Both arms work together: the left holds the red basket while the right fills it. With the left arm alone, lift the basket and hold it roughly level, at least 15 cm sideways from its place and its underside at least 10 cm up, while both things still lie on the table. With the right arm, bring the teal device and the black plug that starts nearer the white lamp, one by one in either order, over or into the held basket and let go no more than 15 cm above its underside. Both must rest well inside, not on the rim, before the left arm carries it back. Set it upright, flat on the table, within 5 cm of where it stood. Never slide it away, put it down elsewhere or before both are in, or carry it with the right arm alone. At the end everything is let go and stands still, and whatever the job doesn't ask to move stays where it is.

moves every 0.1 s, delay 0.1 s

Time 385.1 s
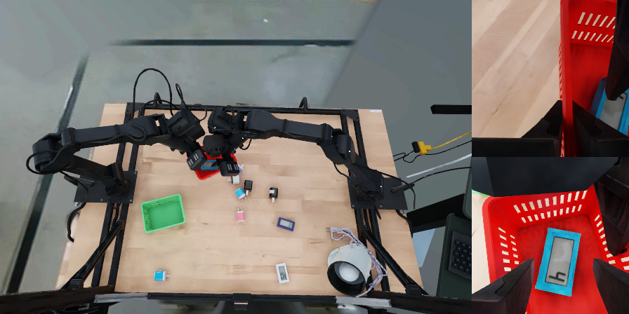C567 R483721339446582482472503596043 L476726349557582509546477415003

hold
R505489502
R510479502
R522467506500500501536
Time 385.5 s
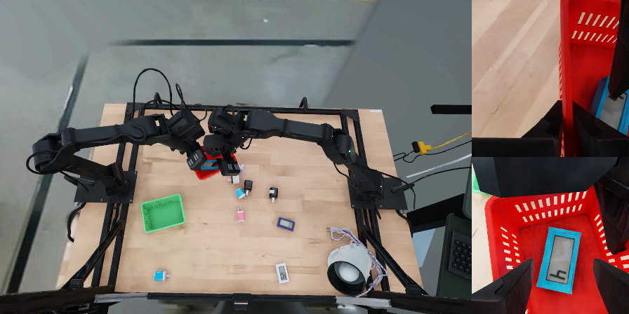C567 R484719339446582482472503596043 L476726349557582509546477415003

R532463509500500501536
R539467512500500500524
R542470512500500500505
R535478509
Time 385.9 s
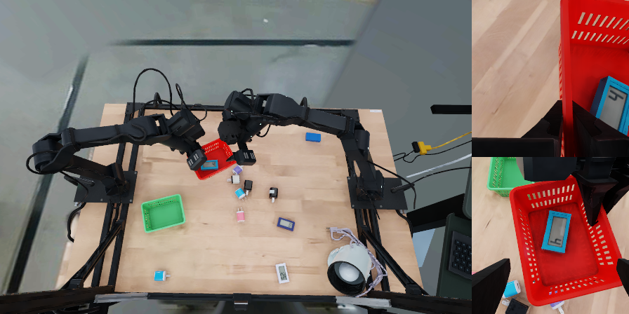C567 R497705343446582482472503596079 L476726349557582509546477415003

R526484508
R512492504
R504497501
hold
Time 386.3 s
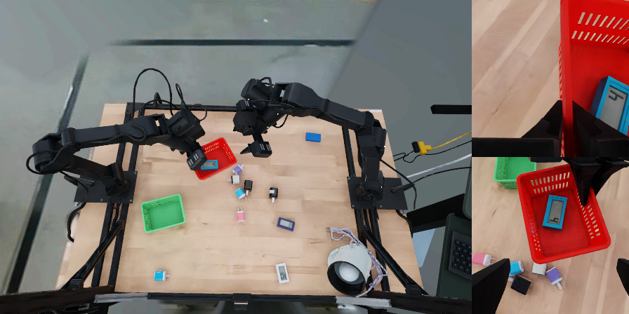C567 R505699346445582482472503596079 L476726349557582509546477415003

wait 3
R501502500500499499500
R502506499500497499500
R504512499502494498500
R506519497503490497500
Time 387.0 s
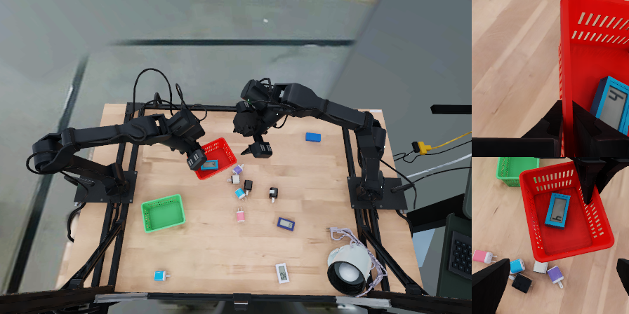C567 R506700345446582481471503596079 L476726349557582509546477415003

R509525496503486496500
R511529496503483495500
R514532495503482495500
R516534493503480495500
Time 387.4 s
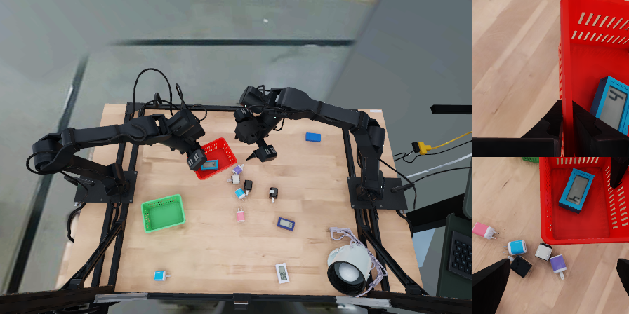C567 R510710344456586474452501587079 L476726349557582509546477415003

R519537493502478496500
R521536492501477497500
R524537491499477497500
R524534490498477498500
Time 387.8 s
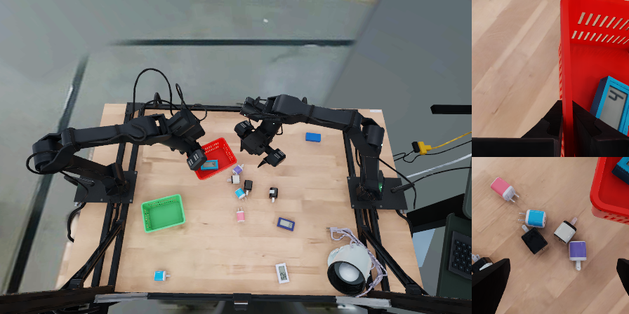C567 R518724340469588464428503569079 L476726349557582509546477415003

R526533489498477499500
R527530488497478500500
R526527489496479501500
R525524488495480501500
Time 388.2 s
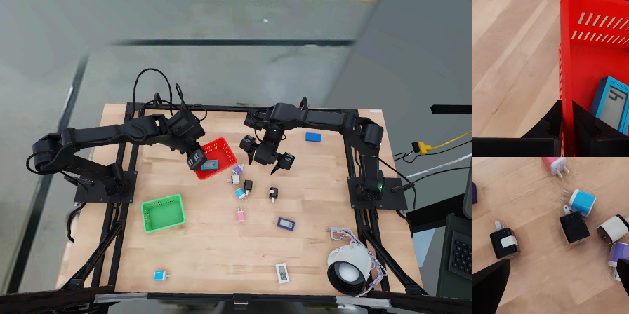C567 R528736336483586453410506543079 L476726349557582509546477415003

R524522489495482502500
R523518489495485502500
R519514491495488502500
R516511493496490502500
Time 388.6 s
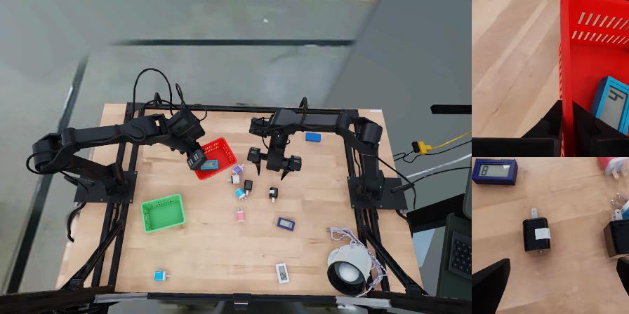C567 R537744331492582444402505520079 L476726349557582509546477415003

R511508494497492502500
R507505496498496501500
R502502499
hold
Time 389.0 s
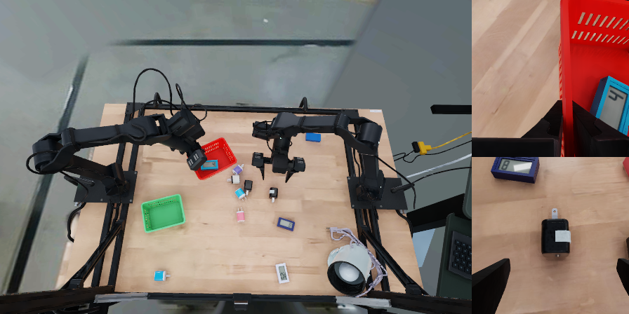C567 R541747329495580440401503512079 L476726349557582509546477415003

hold
hold
hold
R500506495500499500476
R500513491500500500476
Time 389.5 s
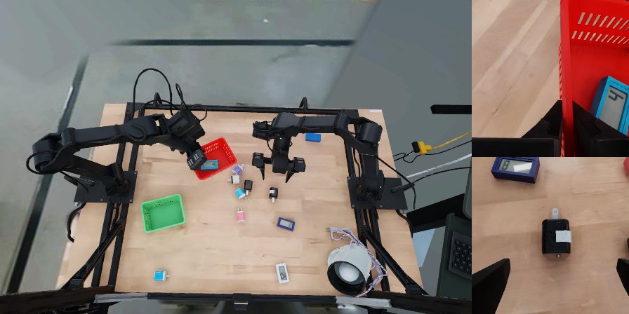C567 R542747329496580440401503512074 L476726349557582509546477415003

R501517488500500499475
R500517488500500500488
R500511493500500500493
R500509493
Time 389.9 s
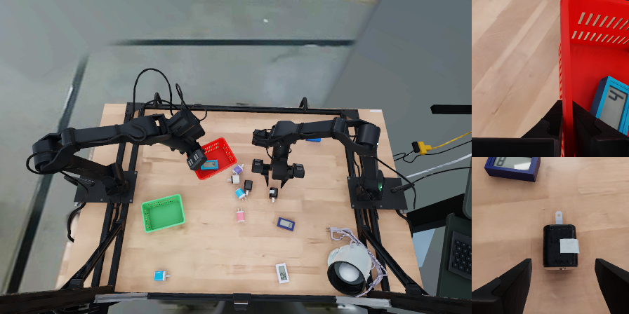C567 R542753325496580440401503511046 L476726349557582509546477415003

R499509493
R500511493
R499507496
R500506497
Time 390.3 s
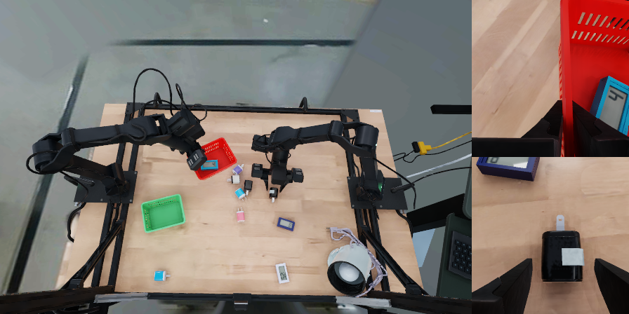C567 R541756322496580440401503511045 L476726349557582509546477415003

R500505496
R500505496
R500505497
R500504497
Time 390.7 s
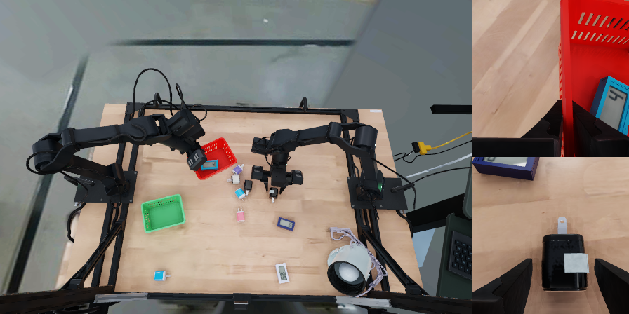C567 R542759321496580440401503511045 L476726349557582509546477415003

R499504497
R499504497
R500502499500500500460
R501501499500500500460
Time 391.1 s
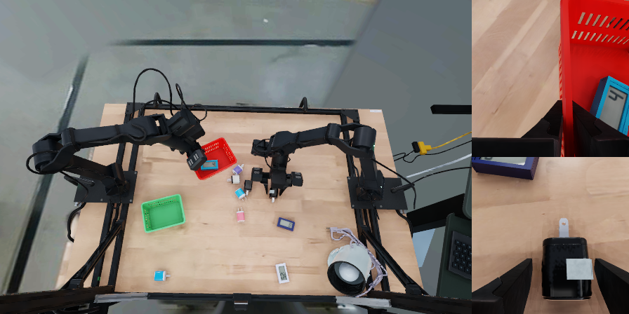C567 R542760320496580440401503511039 L476726349557582509546477415003

R500500500500500500468
R500500500500500500470
R500500500500500500470
R500500500500500500470
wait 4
R499488501
R498475501
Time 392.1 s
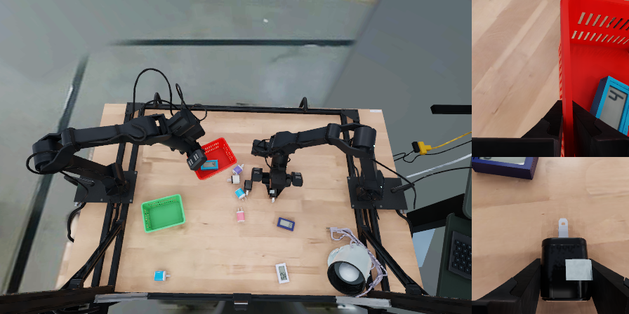C567 R542760320496580440401503511031 L476726349557582509546477415003

R492463506499506500490
R487458509498512500490
R481458514498517501490
R478460515498519501490
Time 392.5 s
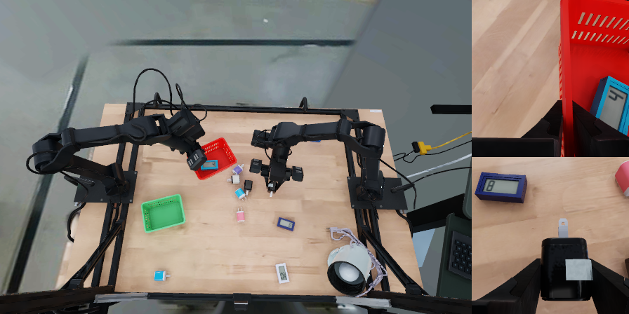C567 R538746323489579440402503522031 L476726349557582509546477415003

R477461516498520501490
R477460516498520501490
R478460516498520501490
R477460517498520501490
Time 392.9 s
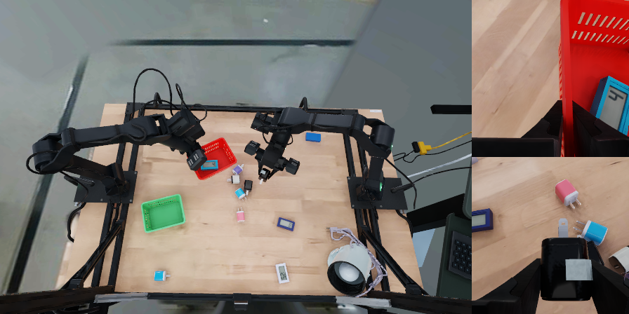C567 R529732328474578443410503544031 L476726349557582509546477415003

R477460517498520502490
R477460517498520501490
R478460516498520501490
R477460517499520501490
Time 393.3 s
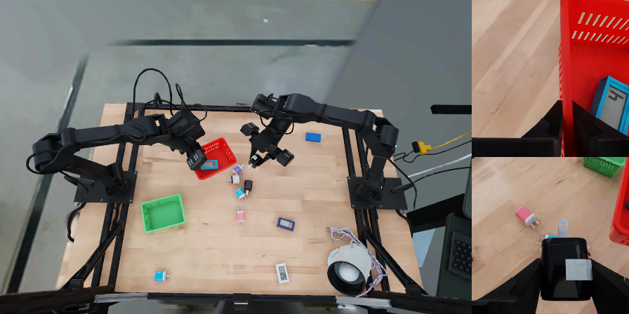C567 R519715336457576452428503570031 L476726349557582509546477415003

R476466516499520501490
R474471516498520501490
R471491512498512501490
R467505510499505500490
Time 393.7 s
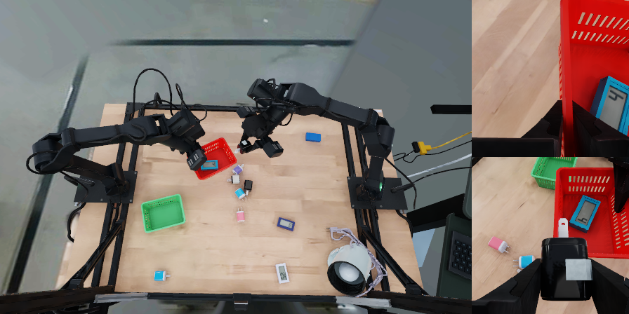C567 R509702343445575464449504586031 L476726349557582509546477415003

R468512507
R473517504
R478521501
R486516500
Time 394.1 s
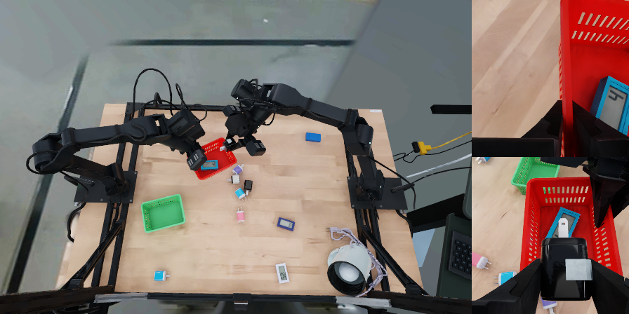C567 R497708345444575465451504587031 L476726349557582509546477415003

R491514499
R493514498
R494515498
R496511499
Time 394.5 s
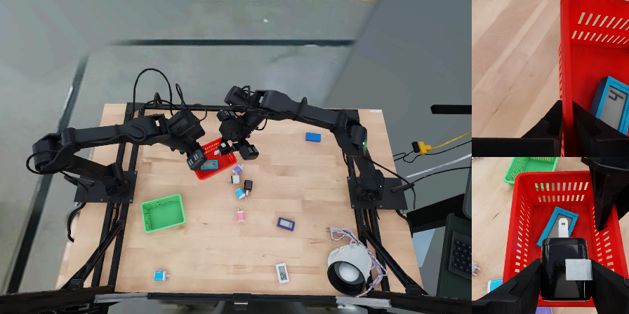C567 R493714345444575465451504587031 L476726349557582509546477415003

R497509499
R498508498
R498508498
R498507499
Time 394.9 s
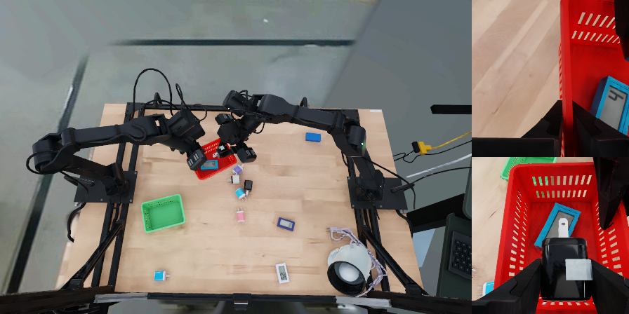C567 R492718344444575465451504587031 L476726349557582509546477415003

R498506499
R499505499
R499505500
R499505500
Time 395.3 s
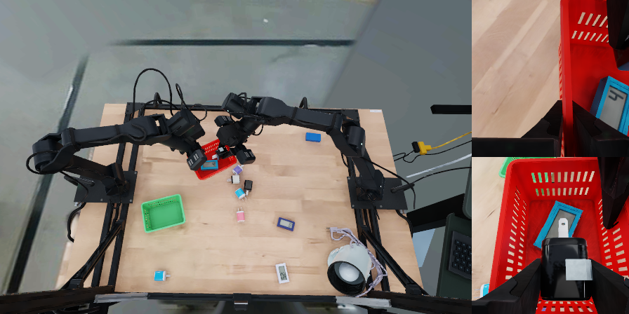C567 R491720344445575465451504587031 L476726349557582509546477415003

R499504500
hold
hold
hold
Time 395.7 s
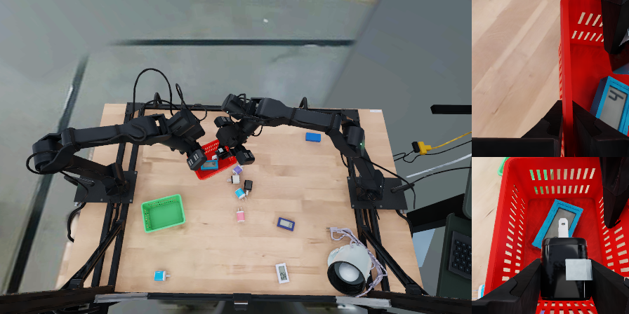C567 R491721344445576465451504587031 L476726349557582509546477415003

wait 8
R501500499500500500514
R501500500500501500513
R500500500500501500511
hold
hold
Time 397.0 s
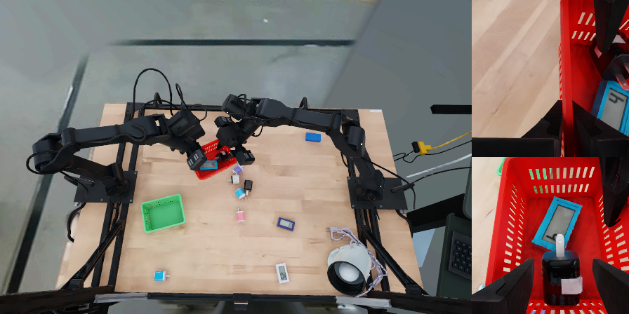C567 R491721344444576465452504587042 L476726349557582509546477415003

hold
R504491503
R508481505
R515470508
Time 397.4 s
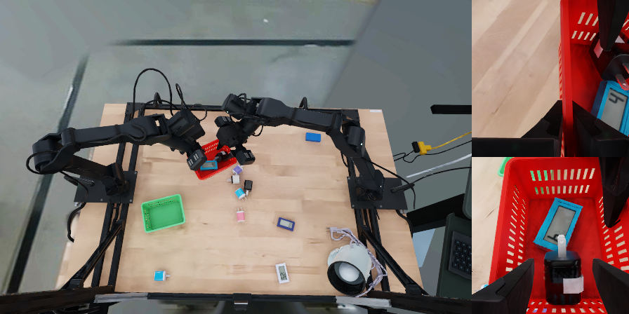C567 R492719344445576465452505588042 L476726349557582509546477415003

R521466511
R520472511
R517480510
R509490504
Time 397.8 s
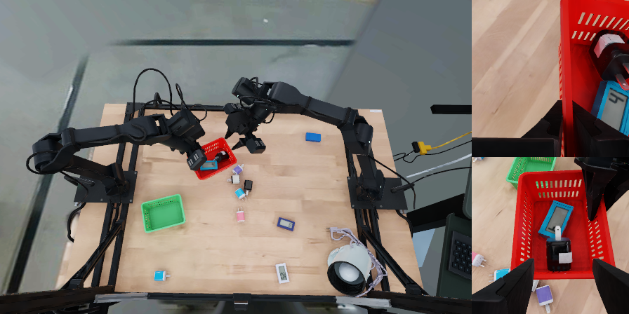C567 R499708348444575465452505588042 L476726349557582509546477415003

R503497502
hold
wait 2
L497502503
L491508511500500502497
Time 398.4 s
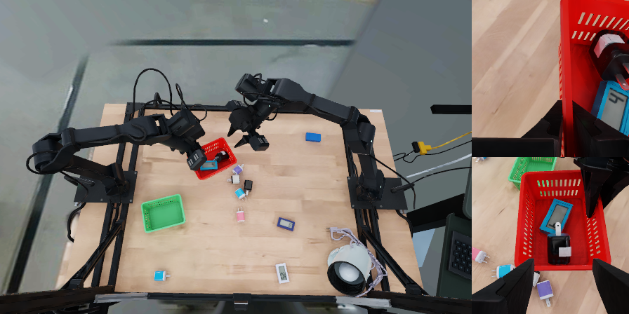C567 R501706349444575465452505588042 L476726349557582509547477415003

L482516520500501503497
L474522527500501504497
L466527531500501504497
L460528531
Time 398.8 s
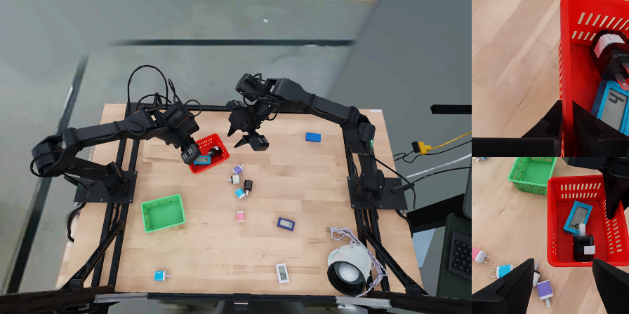C567 R501706349444575465452505588042 L468733357554584508547478414003

L456528528499501501497
L455527522499501500497
L457524517499500498497
L461521511500499497497
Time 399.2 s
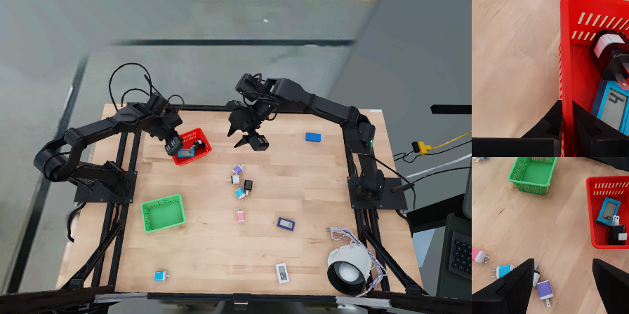C567 R501706349444575465452505588042 L453742367553584507547477415003

L468516507500499496497
L477511504501499497497
L487506502
L495503500
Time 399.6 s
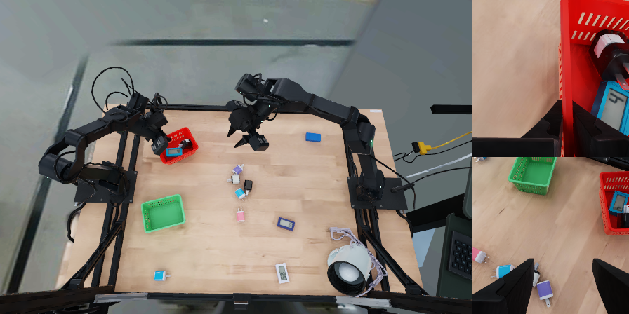C567 R501706349444575465452504588042 L440749371558581508547475415003

hold
hold
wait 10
L500503500
L500505501
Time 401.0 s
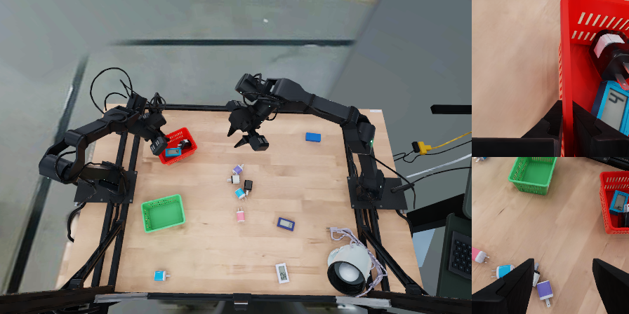C567 R501706349444575465452504587042 L439749371558581508547475415003

L499507500
L500506500
L500507499
L500506500
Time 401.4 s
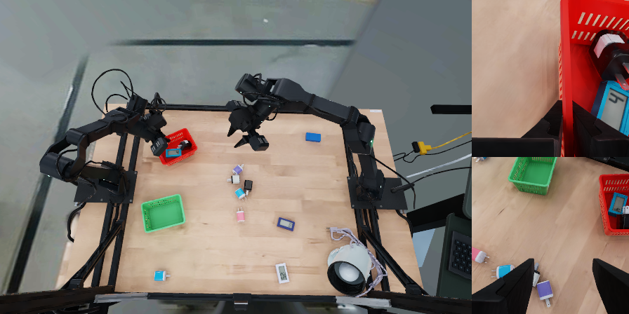C567 R501706349444575465452504587042 L439751371558581508547475415003

L500505500
L500505499
L500505499
L500506499
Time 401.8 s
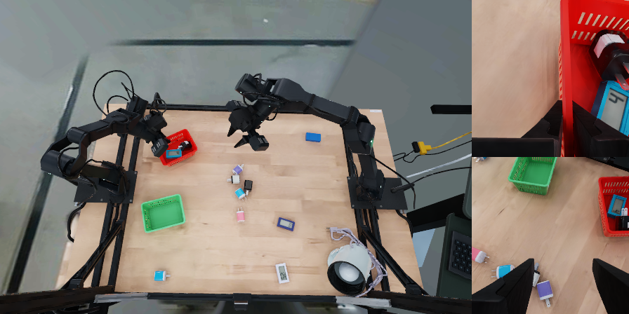C567 R501706349444575465452504587042 L439753371558581508547475415003

L500505500
L500506499
L500506499
L499506499
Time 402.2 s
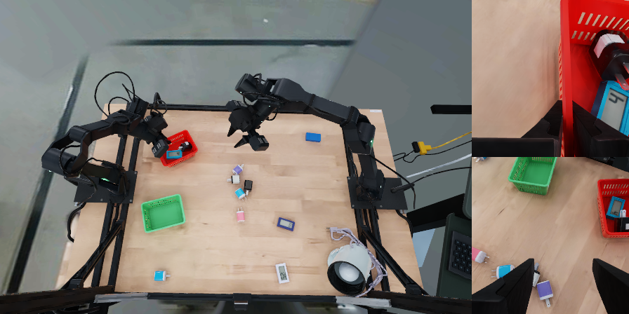C567 R501706349444575465452504587042 L439755371558581508547475415003

L499505499
L500502500
hold
hold
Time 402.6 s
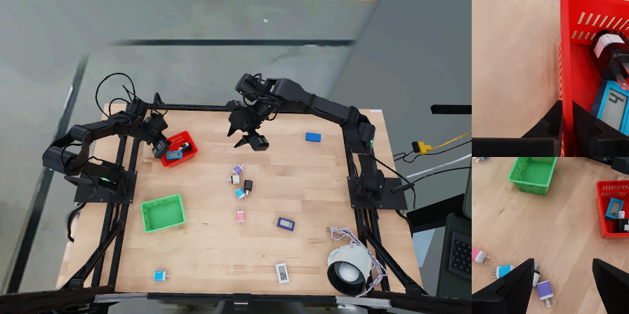C567 R501706349444575465452504587042 L439756371558581508547475415003

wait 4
L500500500500500499517
L500501500500500499517
L500501500499500500514
hold
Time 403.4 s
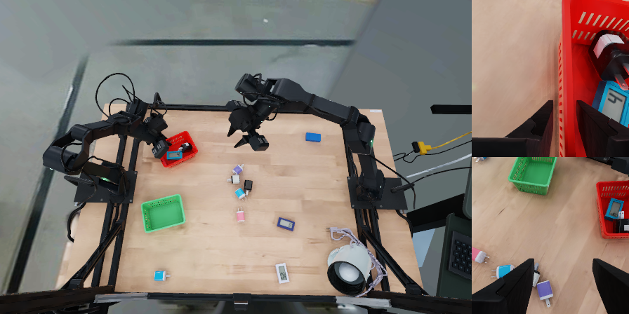C567 R501706349444575465452504587042 L439757370558581508547474415018

hold
hold
hold
L498494500
L495488500
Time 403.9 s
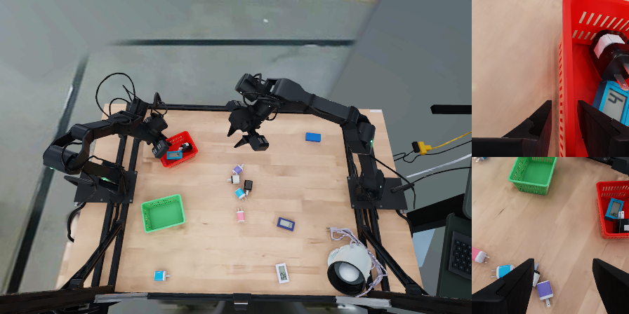C567 R501706349444575465452504587042 L439756371558581507547474415019

L495486501
L495486501
L495486501
L495486501
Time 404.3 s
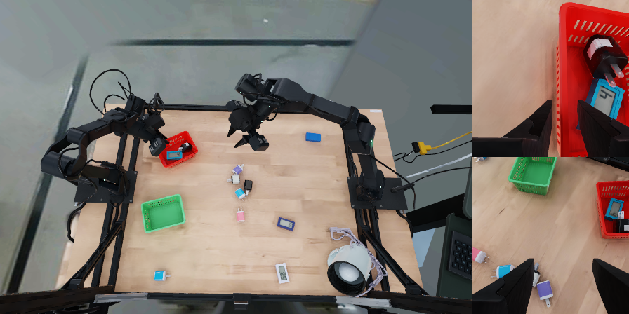C567 R501706349444575465452504587042 L437751371558581507547474416019

L495486501
L495488501
L495487501
L495486501
